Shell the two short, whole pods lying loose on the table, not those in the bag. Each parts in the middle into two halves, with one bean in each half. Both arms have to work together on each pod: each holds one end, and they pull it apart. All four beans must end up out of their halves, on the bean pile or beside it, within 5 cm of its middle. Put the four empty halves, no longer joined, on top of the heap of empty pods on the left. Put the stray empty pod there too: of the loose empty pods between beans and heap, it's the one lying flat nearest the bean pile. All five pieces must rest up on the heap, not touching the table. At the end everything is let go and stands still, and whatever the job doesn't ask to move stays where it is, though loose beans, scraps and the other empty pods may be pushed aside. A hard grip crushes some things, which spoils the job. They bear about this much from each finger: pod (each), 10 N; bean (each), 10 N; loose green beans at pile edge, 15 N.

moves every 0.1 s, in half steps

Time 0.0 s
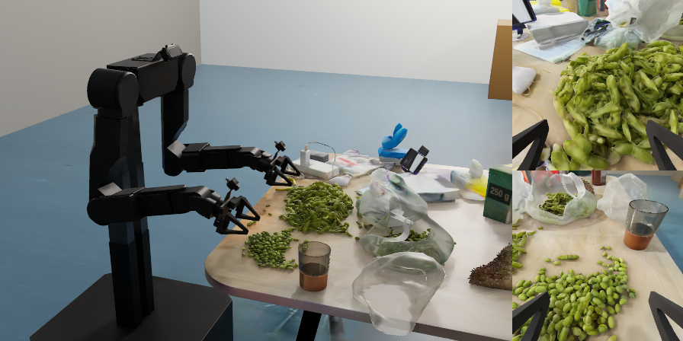C520 R497684634589534468467497406099e380685664 L534691744587538469465503406099e425685796

R500500500500500500460 L498490482509512501460
R499500498500500500460 L495478462520526501460
R499500498500500500460 L498466452525532497460
R499500498500500500469 L505454454523532494469
R497502499501500502485 L501460449522532496485
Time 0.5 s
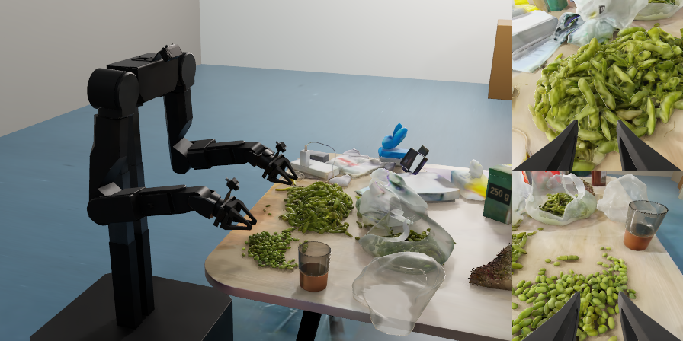C520 R497684634589534468467497406035e380685664 L532690735577548459446516417036e434683800

L498468448522532496495
L498468448520532497500
L497472450521532499500
L496472448521532499500
L496476448523532498500
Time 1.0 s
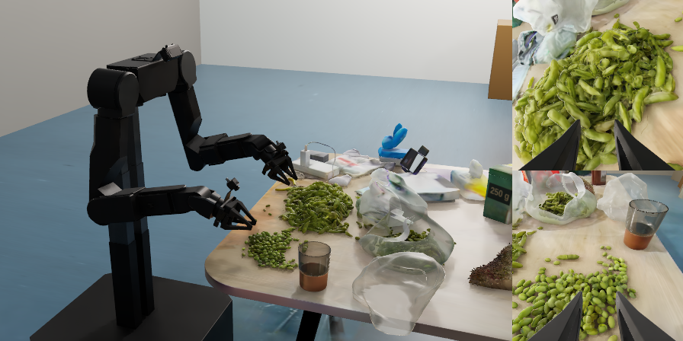C520 R497685634589534468467497406033e380685664 L531686724565558451427528438034e447680802

L496482448523532498500
L498488452523530500500
L498496454524530502500
L499494451523530500500
L500496453524530502500
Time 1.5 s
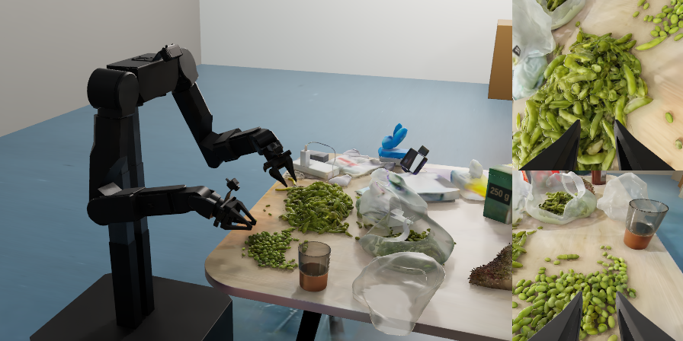C520 R497685634588534468467497406033e380685664 L528683710548570447412538470034e466675798

L498498452524530502500
L500500453523530500500
L494500449522530503500
L497502450525530504500
L495500444523530504500
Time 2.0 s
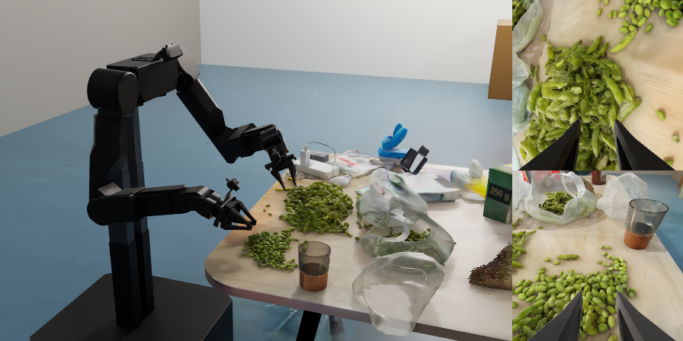C520 R497685634588534468467497406033e380685664 L527683701535581453408539500034e480667791

L493502441522530503500
L492504441522532503500
L493508445525530504500e562444443
L495506446525528504500e562438441
L499510449526530501500
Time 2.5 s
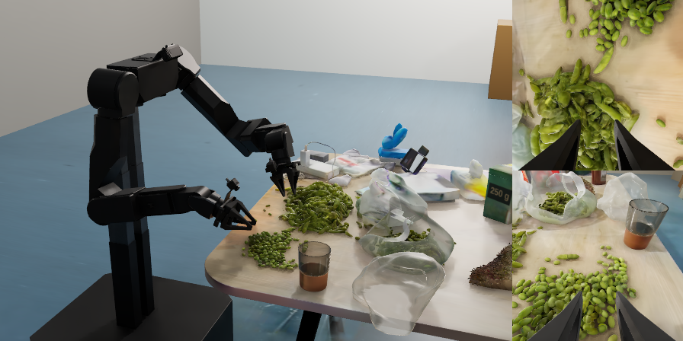C520 R497685634588534468467497406033e380685664 L525684688521590463412534532034e495656778

L495514446525530504500
L492518448525530504500
L495518451527530503500e537430421
L496522455527528503500e532426418
L503526461528528501500
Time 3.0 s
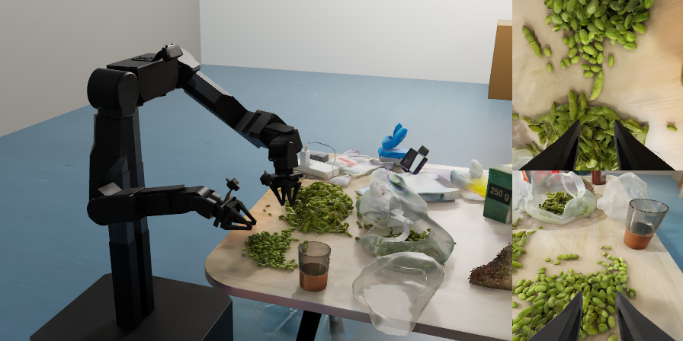C520 R497685634588534468467497406033e380685664 L523688675509597480426520564034e504640757

L502534470526526501500
L501536480522520503500
L505528490517514500500
L508522497510506498500e505458466
L506516498e508466480
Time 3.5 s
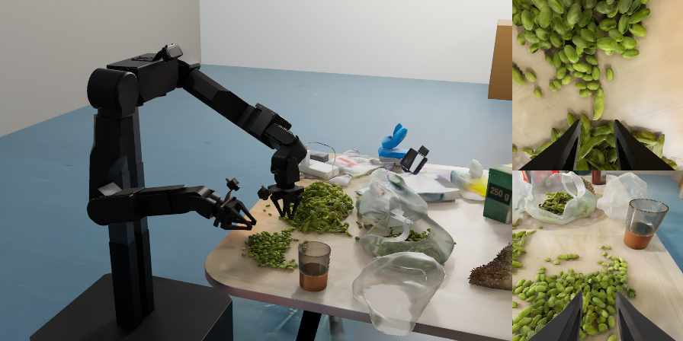C520 R497685634588534468467497406033e380685664 L523696670505599490436511576034e505630743

L508512505505504496500
L508514505
L505514502
L504514499
L501512497
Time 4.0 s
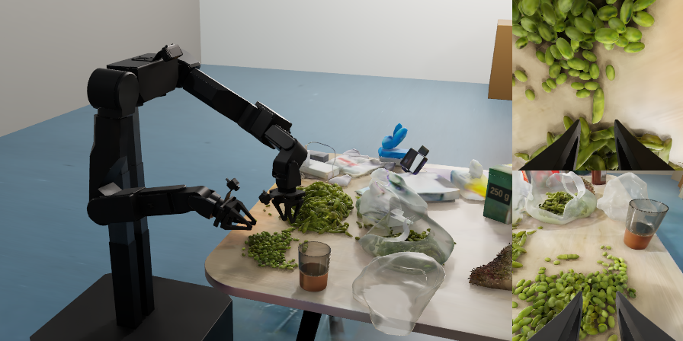C520 R497685634588534468467497406033e380685664 L524699671506599491436511576034e505628742

L496506495e500486487
L496500495e500486489
L502496499
L506492498
L504494499
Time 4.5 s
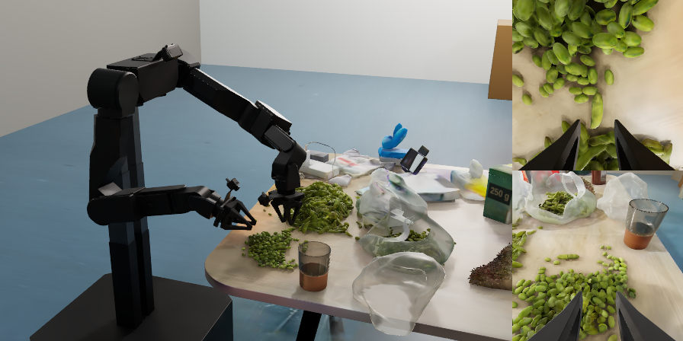C520 R497685634588534468467497406033e380685664 L523700671506599491436510577034e505627741

L504494499
L501496497
hold
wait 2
L499512498
L500522500502502499500
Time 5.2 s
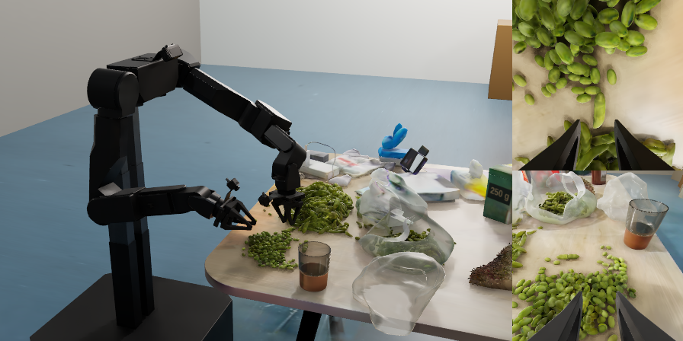C520 R497685634588534468467497406033e380685664 L524700670506599491437511577034e505627741

L501526502
L501516502
L501514502
L501516502
L499520503
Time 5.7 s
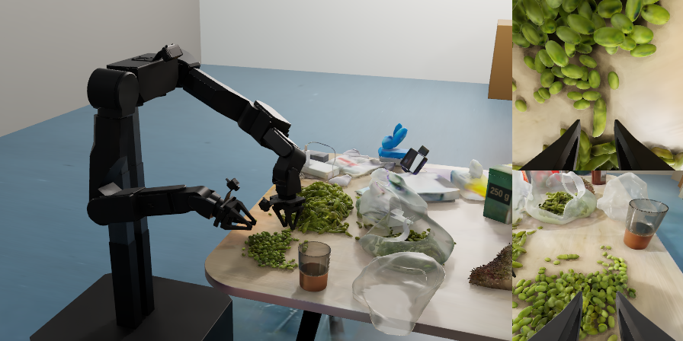C520 R497685634588534468467497406033e380685664 L525704670507599492438511578034e504626738

L498518501e498494490
L498516501e498492490
L501512504
L504504501
L503504501
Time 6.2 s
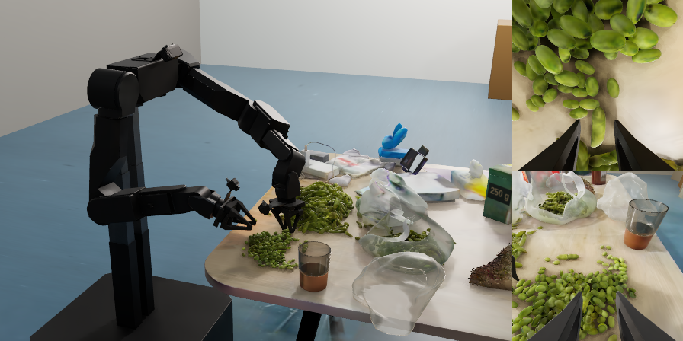C520 R497685634588534468467497406033e380685664 L524707670506599492438510578034e504625736

L501504502
L501504502
L501504502501500502489
L501504502501500502489
L501504502500500500494
hold
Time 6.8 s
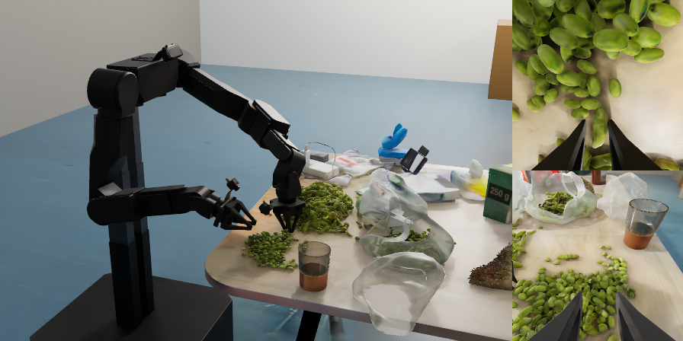C520 R497685634588534468467497406033e380685664 L524707670506599492438510578023e504625736

hold
hold
L501500504500500500488
L501500502500500500488
L497500499500500500493
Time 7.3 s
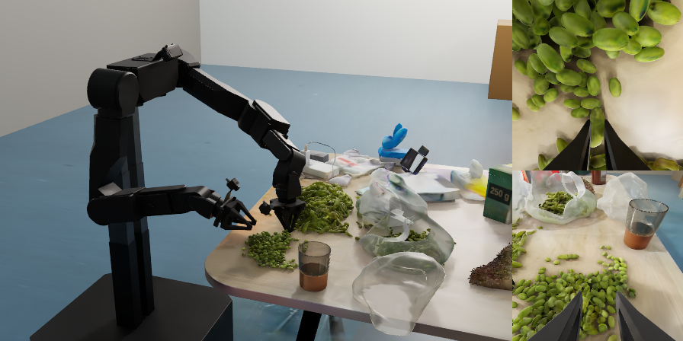C520 R497685634588534468467497406033e380685664 L524707670506599492438510578013e504625736

hold
hold
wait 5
R514494503493490509500 L500480500
R526488508486478520500 L500460500
R535474502483474517500 L505438502496502499500
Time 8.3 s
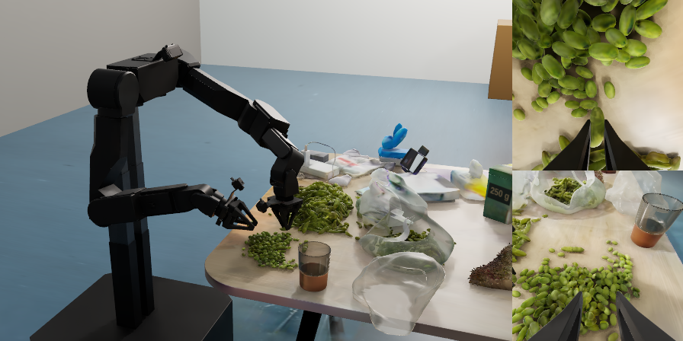C520 R498686635587541473474492404033e381685660 L522705669506600494439509578013e504625736

R532474501483478512500 L522428520494500496500
R525490510488480513500 L534426528494498494500
R524498515490480514500 L534434535494500496500
R528496507489480517500 L531442540494502496500
R527492505488480515500 L535446545495500493500
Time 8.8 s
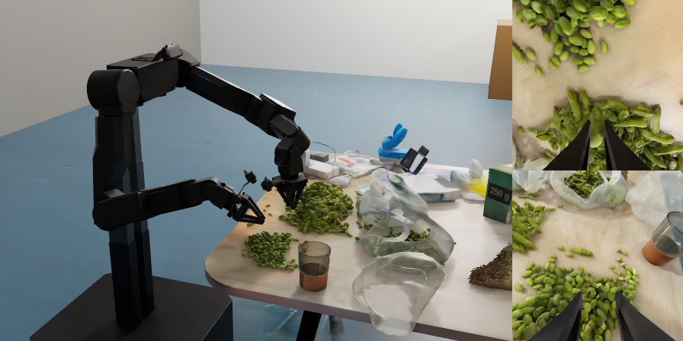C520 R505682637585551485495479402033e390681646 L528689678509599491439513578013e510622750

R527494505488480515500 L541456553495500493500e525464563
R526500508487480517500 L542464557494500496500e522462562
R525500506488482515500 L545468565499502492500
R527498505488482515500 L543484565500500494500
R525504506489480517500 L541492566498500494500
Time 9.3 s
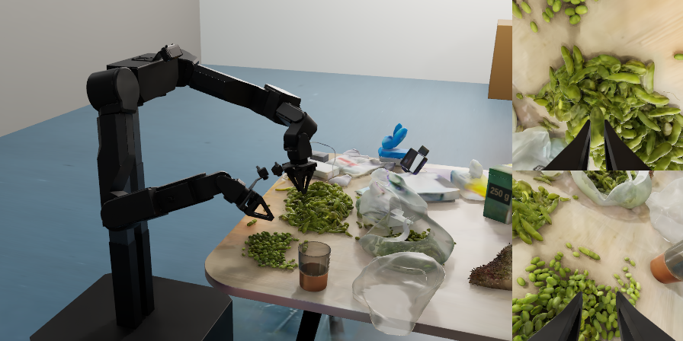C520 R511681639579561493515471406033e399676637 L537683691513598487440518578013e514616765

R527502503489480517500 L541492562496500495500
R523502500487482517500 L543500567498500494500
R524504502487482517500 L540508564498498494500e504480552
R525504504489482517500 L537512561e504478547
R524506502489482517500 L538528563502500493500
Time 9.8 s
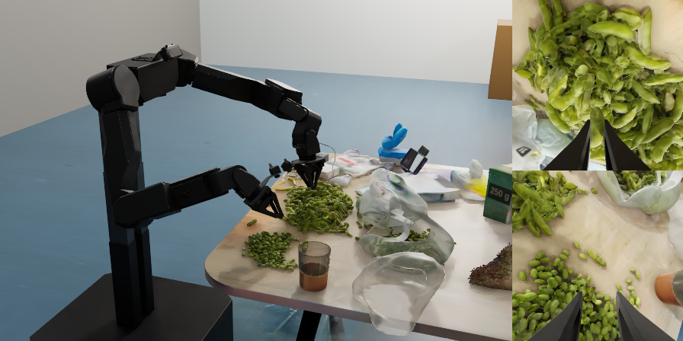C520 R517681641570571500535466413033e410670629 L547685705517597484442523578013e515614777

R524506502487480517500 L534540554498500494500
R522508501489482517500 L525548551
R527508499486480520500 L507538538
R530512500484476525500 L503518520
R536512500484474525500 L505502509
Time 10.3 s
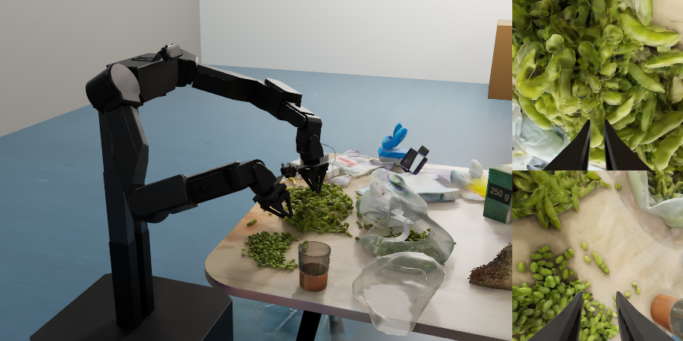C520 R522682643558581504555464425033e421663624 L550691711519597483443525578013e515615781

R536514500484474525500 L507500508
R532522506484476527500 L507502508
R532526507486476526500 L507502508
R533528516488472526500 L505502509
R531528514486472526500 L505502507
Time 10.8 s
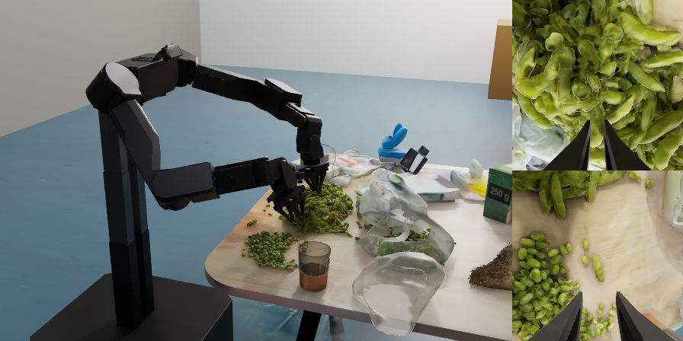C520 R530686643537593503580470449033e440648623 L550691712519597483443525578013e515615781

R526532508484476527500 L505502507
R524534506484476527500 L504500505
R517540505484474527500 L501500504
R511538500484478525500
R506526498487488517500
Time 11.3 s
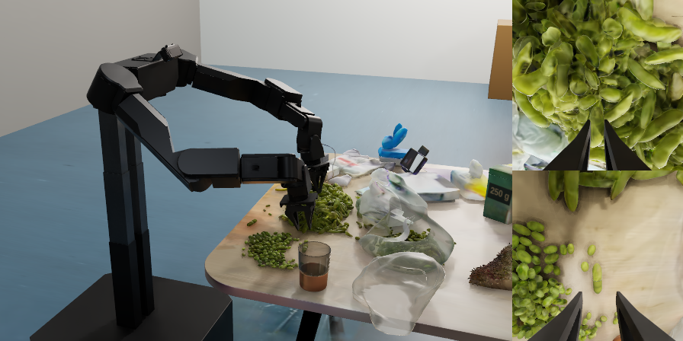C520 R534693644518598498594482471033e456635628 L551692712519597483442525578013e515615781

R504522499495496508500e525470510
R501522497e514480503
R498520490495498504500
R500516494
R503514490
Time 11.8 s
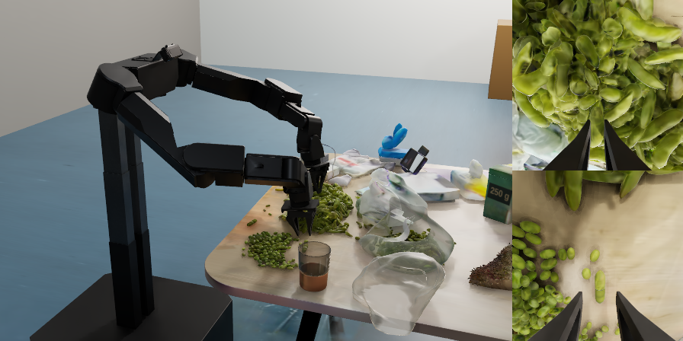C520 R534698644515599498595485472033e459632629 L551692713519597483442525578013e515615781

R506512498
R504510501
R504506505
R503502503
R503500503
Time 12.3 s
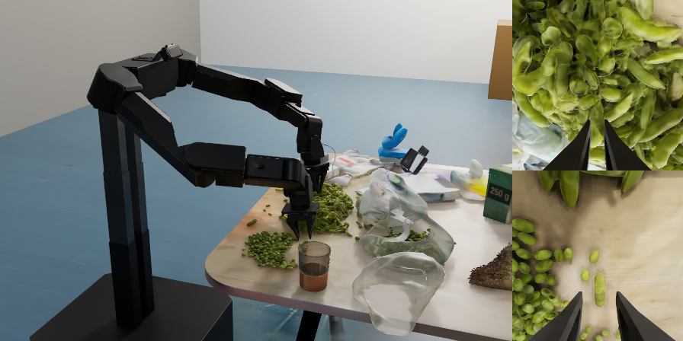C520 R535699644515599498595485472033e459631629 L551692713519597483442525578013e515615781

R503500503
R503500503
R503500503
R504498505
hold
hold
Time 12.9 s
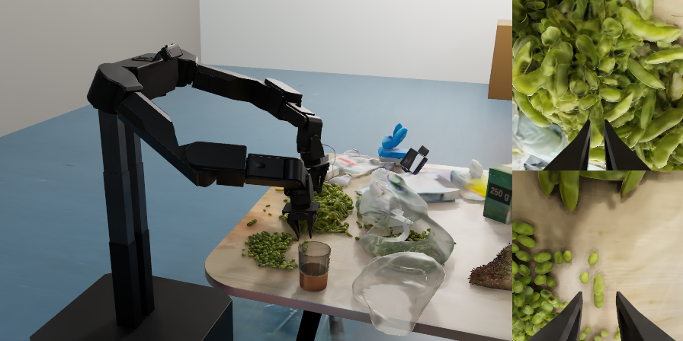C520 R535699644515599497595485473033e460631630 L551692713519597483442525578013e515615781

hold
hold
R499506492498502501489 L501500502499500498514
R499512485498502501489 L500500500499500498514
R498516490500500500494 L497494499500500500510
R501516496 L497488497
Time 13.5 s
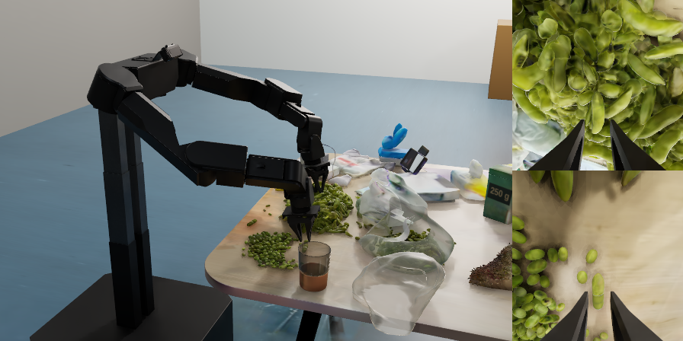C520 R535701643515599496595484473022e460631630 L552692714520597484442525578026e515615782

R499510498 L495480493498502501508
L497478492497502499508
L502474495497500499505
L504474494
L504474494
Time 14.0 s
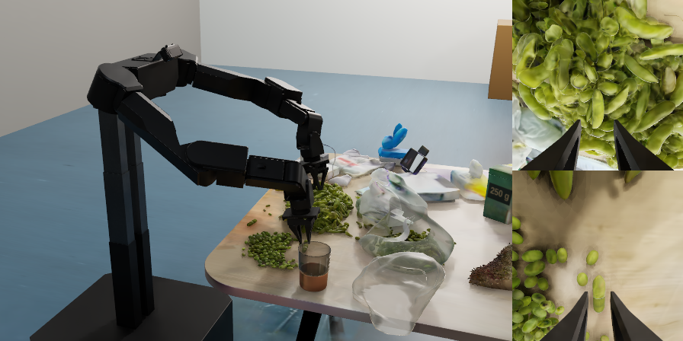C520 R535703642515599496595484473022e460631631 L550688714519597485442524578033e515613782

L502474495
L502478495
L502484495
L500490494
L501492496
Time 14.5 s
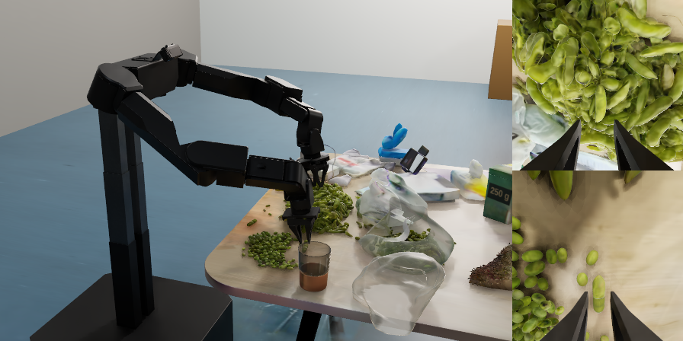C520 R535703642515599496595484473022e460631631 L551686713519597485442524578033e515612783

L501492496
L501492496
L501492496
L501494497
hold
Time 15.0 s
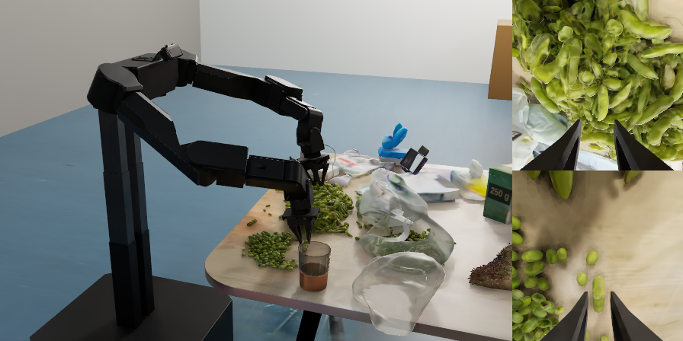C520 R535703642515599496595484473022e460631631 L551685713519597484442525578033e515612783

hold
hold
R500502500
R501506502
R502508499
R501510497
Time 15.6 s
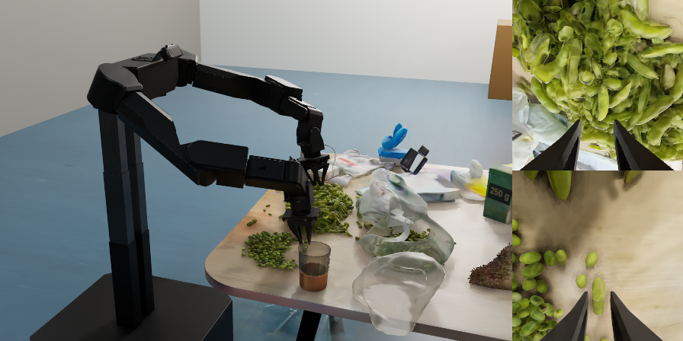C520 R535703642515599496595484473022e461630631 L551685713519597484442525578033e515612783

R502512499
R500512500
R500512500
R500512500
R499508504
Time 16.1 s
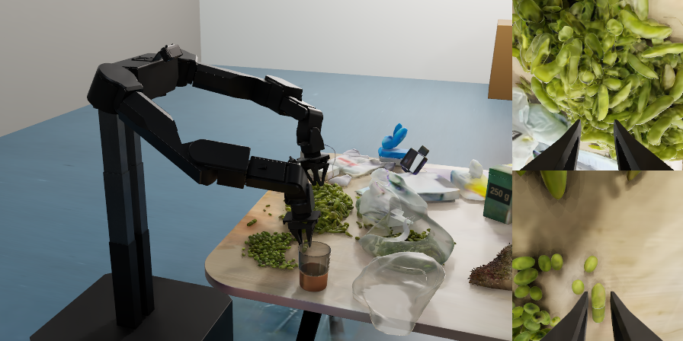C520 R536706642515599496595484472022e462630632 L551685713519597484442525578033e515612783

R501504508
R503504509
R501506508
R499504503
hold
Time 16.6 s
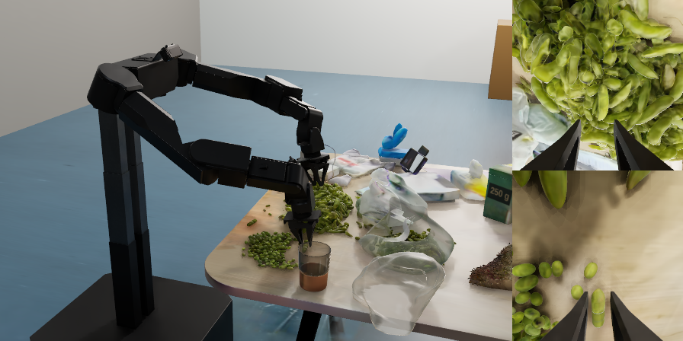C520 R536706644515599496595484473022e462630633 L551685713519597484442525578033e515612783

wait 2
R497504499501500502491
R500502500501500502491
R500502500498502501495
hold
R500500506
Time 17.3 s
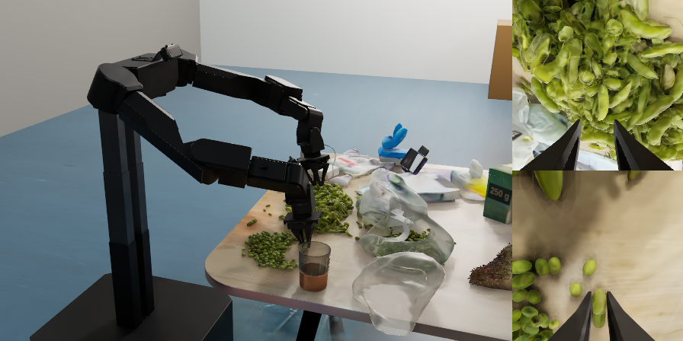C520 R536706642515599494595484472015e463630633 L551685713519597484442525578033e515612783

hold
hold
hold
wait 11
R499482498 L480490480495502493500
R499464498 L462478459491506486500
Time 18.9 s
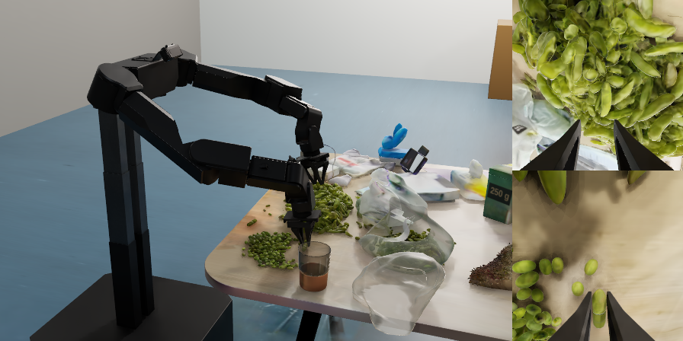C520 R536705643514599493595485472015e462630633 L551684712523596484442526577033e515612784

R506462504 L455484457488510491500
R501468491507512502500 L443498459492510495500
R496472484512526509500 L445496458491508488500
R498480484511524507500 L448496461491508493500
R493486488511524507500 L443498459491510493500
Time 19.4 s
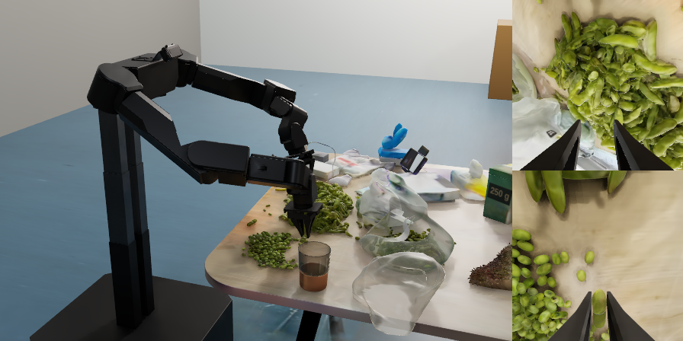C520 R535698644510600499591491460015e461631632 L540678701532591473451540577033e514617785

R493478492512528509500 L443498455490508489500
R494484496511522507500 L442500457491510493500
R486494497512522509500 L441504455493510492500
R479492495512528510500 L438500446491510486500
R484496497511522507500 L436502447491512493500
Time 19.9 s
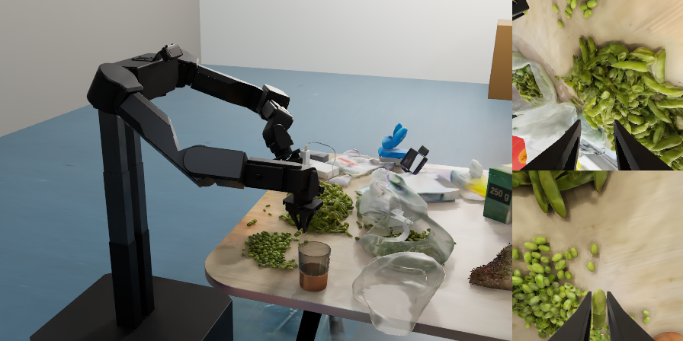C520 R533694644503600507580502441015e458635631 L530676693541585466459551576033e513622784

R486492497512520504500 L430504447491512493500
R483484487512526509500e479506476 L439504448490510489500
R486488484508522505500e481496471 L438508452491512493500
R479494476503520508500 L432508448493512492500e485544465
R474494488508524510500 L434510447491510488500e483548459
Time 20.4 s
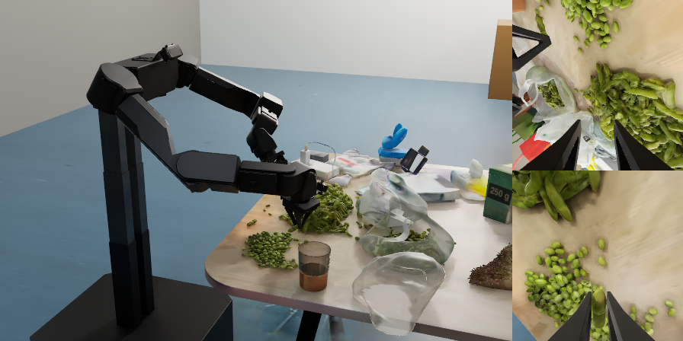C520 R530690645499598520564516425015e454637627 L520675684548577458469560573033e511629778

R477500489505516507500 L431512451490510495500
R474502480501516508500 L433508450491510493500
R476496487507526508500 L440508447491510486500
R477500483501516508500 L435514451494512494500
R474502488505516507500 L429518451494512494500
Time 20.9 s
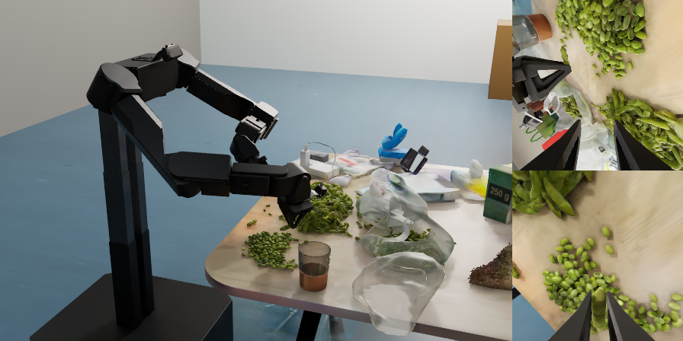C520 R525689643497596526550524417015e449635621 L510675674552569449478568570033e508635771

R473502491508524510500 L438514446491508488500
R474502488507518508500e476486470 L438520452494510494500
R473504484505518509500 L438522446493512492500
R474502486506524511500 L449524446493508486500
R478498493508518505500 L449526453495506493500
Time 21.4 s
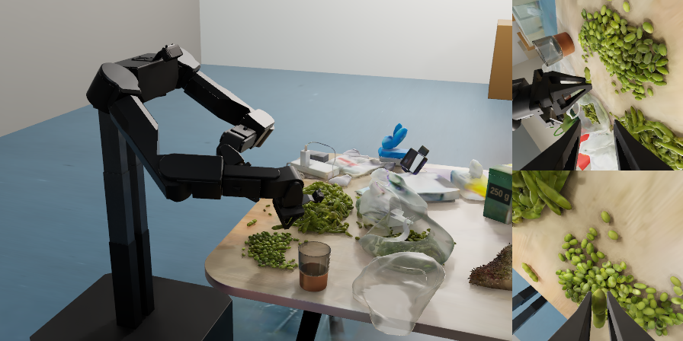C520 R520690643496593535528535411015e444635616 L499676661556556440492576564033e504641760

R476504492508520505500e475486473 L461538446495508493500
R477502489511526507500e476476468 L488538443493506488500
R475504477501516508500 L492544454499504492500
R486498486504516505500 L495540463
R488502496506518506500 L507536472
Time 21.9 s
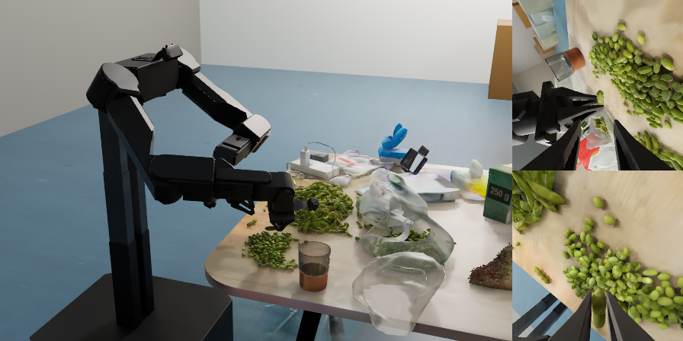C520 R516691642498590543510543410015e439634612 L496681651557549434500580560033e501643752

R485506495506516506500e489478483 L515530477
R485508488506514504500e493470479 L510524480
R487506477495506504500 L502518482
R499492485 L498516484
R504492492 L498516484
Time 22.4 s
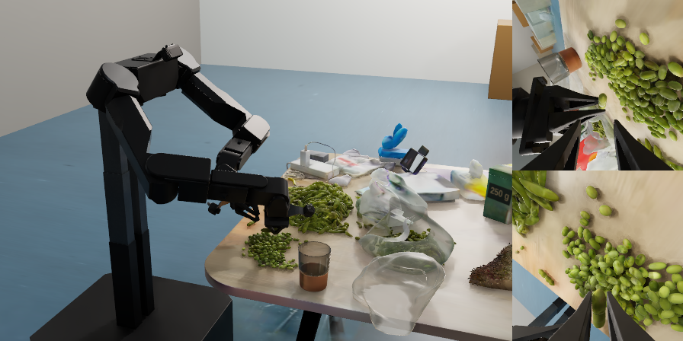C520 R513693642499588548500548412015e437632609 L500686648557550435498580561033e500643749

R503492490e509466490 L500516483
R503494490e511460490 L502516482
R501494478492500501500 L501514480
R500496489 L499512485
L494508489
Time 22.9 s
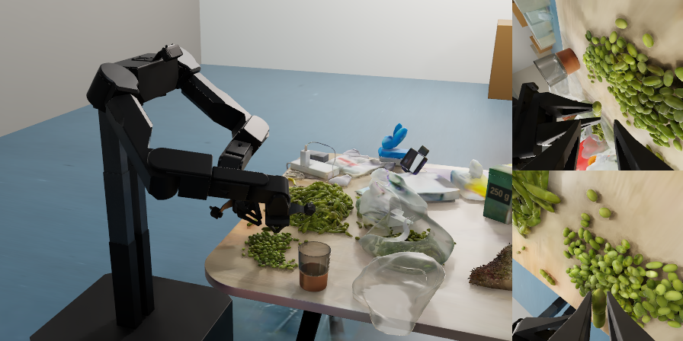C520 R513692641500588547500547412015e438628608 L502688646557551436498579561033e500643748

L493504492
L493504492
L493504492
R502496499 L493504492
R502496499 L494504494
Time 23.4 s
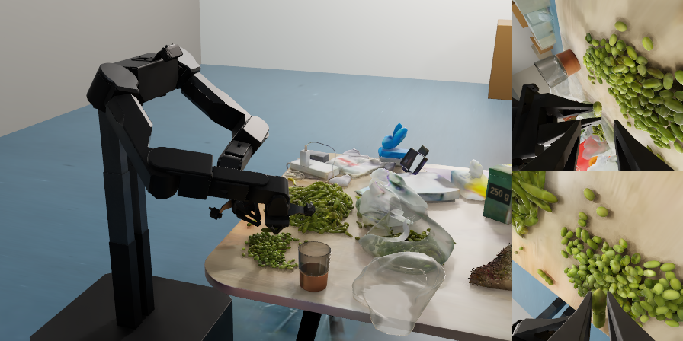C520 R513692641499588547500547412015e438627608 L501688645557551435499579561033e499643747

L497502497
hold
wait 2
L505508490
L513512483
L513510489
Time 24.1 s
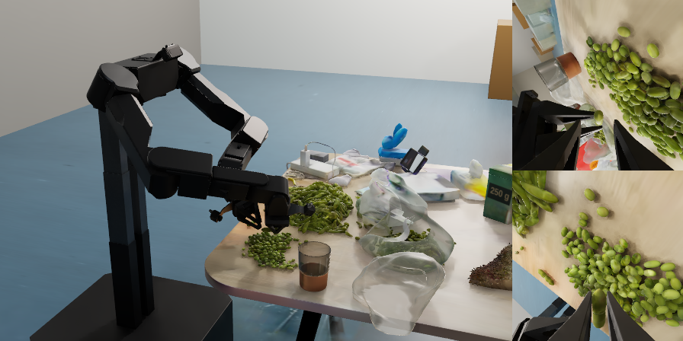C520 R513692641500588547500547412015e438627608 L502689643557550435499579561033e499643745

L514508493
L514508491
L513508489
L508502493
L511502494
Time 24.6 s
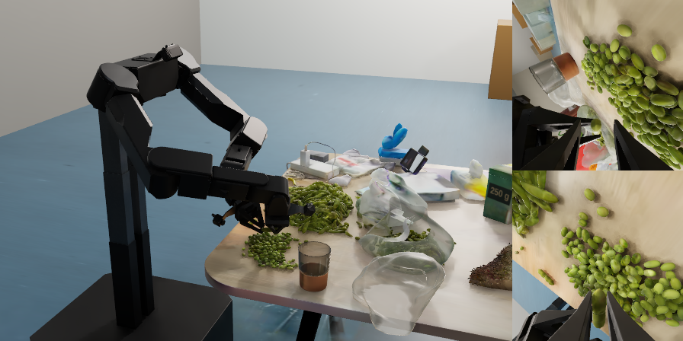C520 R513692641499588547500547412015e438627608 L504692641557551435499579561033e498643743

L512504491
L512502491
L509500495
L509498495
L507498495
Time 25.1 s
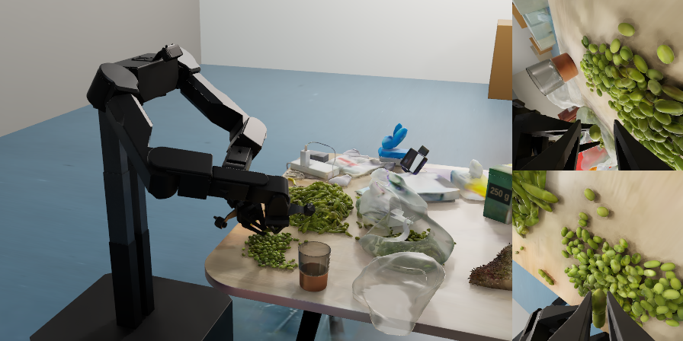C520 R513692641499588547500547412015e438627608 L505693640557551435499579561033e497643742

L505496496
L504496499
L502496499
L502496499
L502496499
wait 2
